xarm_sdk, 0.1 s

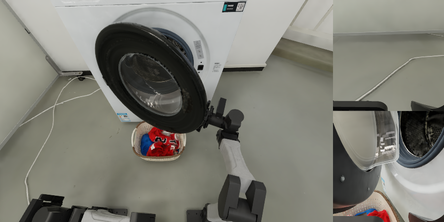R 411 -174 285, 40 92 3, 92 -39 -7, 73. L 22 496 117, 9 97 -24, 100 -9 0, 73. Camera 36 -73 844, 60 3 -80, 1 -100 -3
right.set_servo_cartesian([411.0, -173.8, 285.5, -65.3, -85.7, -48.0])
right.set_gripper_position(839)
left.set_servo_cartesian([22.4, 495.9, 117.0, -179.5, -75.9, 84.1])
left.set_gripper_position(843)

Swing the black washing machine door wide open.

right.set_servo_cartesian([414.4, -140.4, 298.7, -24.0, -85.4, -87.1])
right.set_gripper_position(835)
left.set_servo_cartesian([22.5, 495.9, 117.0, -179.6, -75.9, 84.3])
